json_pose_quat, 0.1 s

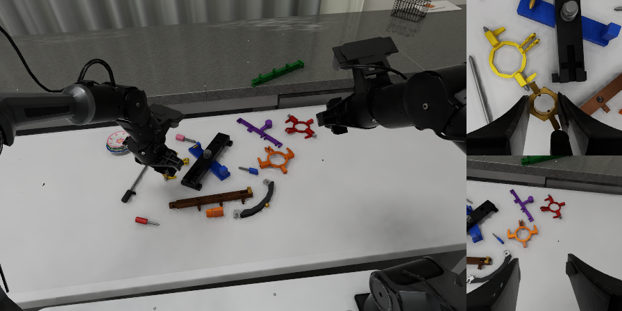R 247 -246 245, 69 10 -71, 16 -99 3, 45. L 333 94 75, 28 -19 -94, -58 -81 -1, 30. Camera -172 -31 582, 72 -4 -70, -9 -99 -4
{"right": {"position": [0.247, -0.246, 0.245], "rotation": [0.019, -0.922, -0.081, -0.377], "gripper": 0.045}, "left": {"position": [0.333, 0.094, 0.075], "rotation": [0.048, 0.938, -0.301, 0.166], "gripper": 0.030}}

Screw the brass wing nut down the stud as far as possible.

{"right": {"position": [0.247, -0.247, 0.244]}, "left": {"position": [0.358, 0.063, 0.090], "rotation": [0.069, 0.899, -0.397, 0.170], "gripper": 0.001}}
